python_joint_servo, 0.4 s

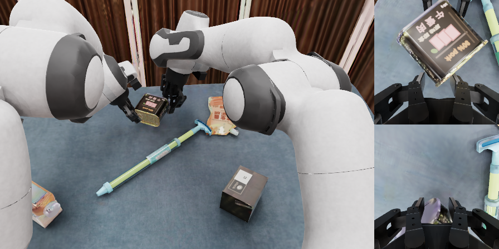R joints 10 52 12 -73 10 122 29, 685 43 71, -12 28 -95, -89 -46 -2, 40. L joints -16 30 10 -114 -45 150 49, 641 155 72, 18 -30 -93, -89 -45 -3, 41. Camera -96 -9 814, 68 -1 -73, -2 -100 0
right.servo_j([0.170, 0.915, 0.212, -1.274, 0.172, 2.136, 0.512])
right.gripper.move(0.040)
left.servo_j([-0.272, 0.528, 0.170, -1.989, -0.787, 2.613, 0.853])
left.gripper.move(0.041)

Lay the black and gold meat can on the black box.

right.servo_j([0.157, 0.834, 0.243, -1.364, 0.213, 2.127, 0.526])
left.servo_j([-0.323, 0.454, 0.184, -2.025, -0.738, 2.579, 0.774])
